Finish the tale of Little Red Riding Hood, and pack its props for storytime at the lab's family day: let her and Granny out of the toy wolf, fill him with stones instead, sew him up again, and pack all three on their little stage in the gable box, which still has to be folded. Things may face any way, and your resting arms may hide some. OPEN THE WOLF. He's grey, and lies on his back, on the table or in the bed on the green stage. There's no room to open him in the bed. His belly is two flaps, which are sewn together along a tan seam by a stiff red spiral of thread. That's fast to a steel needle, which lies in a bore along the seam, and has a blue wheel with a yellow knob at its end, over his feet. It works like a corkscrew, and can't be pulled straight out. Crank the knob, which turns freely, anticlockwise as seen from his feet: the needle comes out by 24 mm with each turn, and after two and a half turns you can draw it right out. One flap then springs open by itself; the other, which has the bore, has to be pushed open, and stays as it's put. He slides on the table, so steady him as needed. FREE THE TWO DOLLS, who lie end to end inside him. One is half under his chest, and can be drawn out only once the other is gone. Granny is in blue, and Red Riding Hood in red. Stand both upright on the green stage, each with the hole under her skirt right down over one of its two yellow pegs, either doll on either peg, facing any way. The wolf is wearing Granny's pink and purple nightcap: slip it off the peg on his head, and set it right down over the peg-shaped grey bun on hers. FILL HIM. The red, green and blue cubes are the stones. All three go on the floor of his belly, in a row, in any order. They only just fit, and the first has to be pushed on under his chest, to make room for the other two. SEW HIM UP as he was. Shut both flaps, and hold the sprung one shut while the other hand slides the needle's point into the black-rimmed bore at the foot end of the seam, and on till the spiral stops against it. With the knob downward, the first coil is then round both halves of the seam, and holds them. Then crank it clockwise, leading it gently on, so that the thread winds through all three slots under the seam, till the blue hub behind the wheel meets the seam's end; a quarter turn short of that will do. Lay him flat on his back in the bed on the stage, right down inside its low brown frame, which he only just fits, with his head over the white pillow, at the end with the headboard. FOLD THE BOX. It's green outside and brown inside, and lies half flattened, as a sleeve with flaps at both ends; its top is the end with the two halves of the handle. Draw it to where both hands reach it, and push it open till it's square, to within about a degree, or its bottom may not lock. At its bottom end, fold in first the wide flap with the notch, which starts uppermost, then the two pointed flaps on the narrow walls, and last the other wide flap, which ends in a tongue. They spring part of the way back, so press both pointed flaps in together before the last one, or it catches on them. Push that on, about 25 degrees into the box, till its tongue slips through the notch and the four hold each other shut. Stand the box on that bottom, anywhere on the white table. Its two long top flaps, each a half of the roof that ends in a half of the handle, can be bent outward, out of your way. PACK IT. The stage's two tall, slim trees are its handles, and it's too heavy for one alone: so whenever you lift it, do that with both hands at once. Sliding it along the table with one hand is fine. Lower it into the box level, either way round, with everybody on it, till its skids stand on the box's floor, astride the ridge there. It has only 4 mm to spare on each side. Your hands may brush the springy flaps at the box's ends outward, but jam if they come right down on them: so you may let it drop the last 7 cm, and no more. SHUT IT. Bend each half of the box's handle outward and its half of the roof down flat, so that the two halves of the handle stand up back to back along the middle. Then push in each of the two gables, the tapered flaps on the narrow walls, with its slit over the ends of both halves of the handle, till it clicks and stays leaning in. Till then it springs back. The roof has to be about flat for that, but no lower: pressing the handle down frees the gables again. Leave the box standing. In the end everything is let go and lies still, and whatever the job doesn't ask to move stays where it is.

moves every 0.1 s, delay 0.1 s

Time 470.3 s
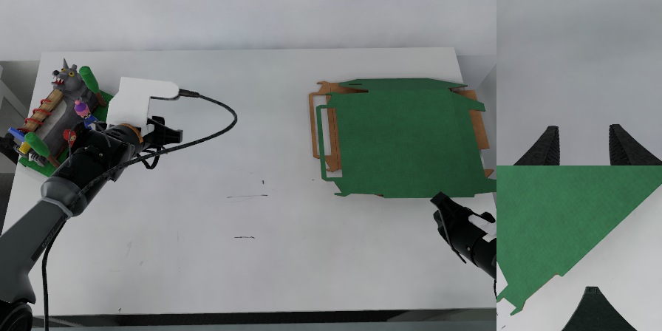C565 R577674311489576564566553447000 L459682358509576564599500487032

L533500500503501502500
L533501501503501502500
L537501500503500503500
L542501498503500503500
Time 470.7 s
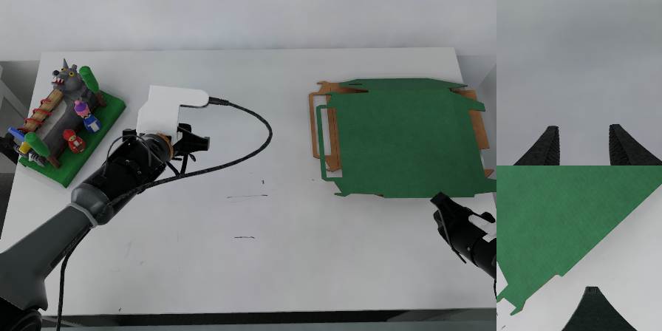C565 R577674311489576564566553447000 L471683355508576565599500488032

L532500500503501503500
L532499500504500503500
L535499500504500504500
L540499498504499504500
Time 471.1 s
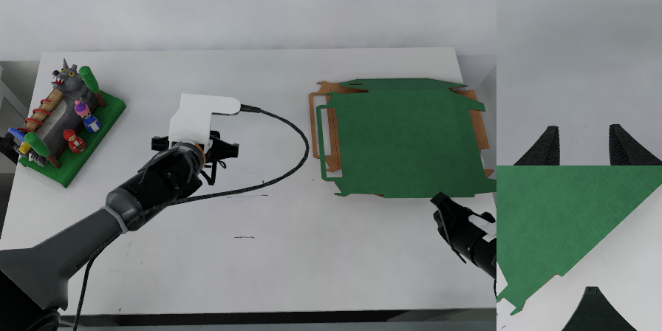C565 R577674311489576564566553447000 L483684352507576565599501489032

L541498498504499504500
L541497497505498503500
L540496498505498503500
L526495501505499503500
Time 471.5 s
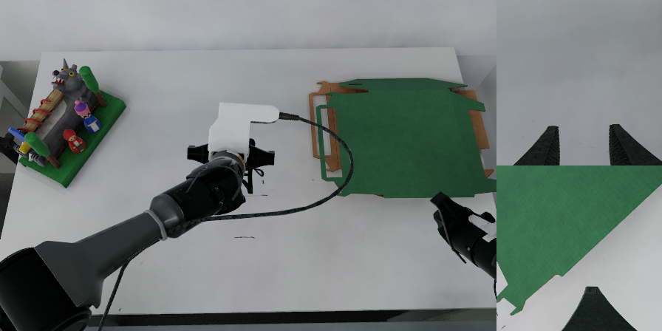C565 R577674311489576564566553447000 L498685348505575566600500492032

L525495501505499503500
L529494500505498503500
L535494499505498503500
L526493500505499504500
